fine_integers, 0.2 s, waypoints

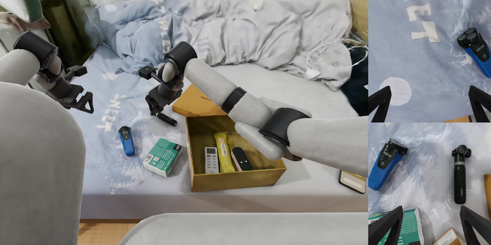R 565 147 175, 27 38 -88, 81 -59 -1, 66. L 539 418 185, 25 -8 -97, -26 -97 1, 89. Base. Camera 65 59 602, 70 0 -72, 0 -100 0
56519,14732,17522,-25401,-12871,-6325,6572,53926,41830,18463,30464,-4015,3998,8882,0,0,0

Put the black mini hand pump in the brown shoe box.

56561,14667,17528,-25451,-12832,-6392,6538,53939,41804,18464,30415,-3989,4027,8882,1955,242,0
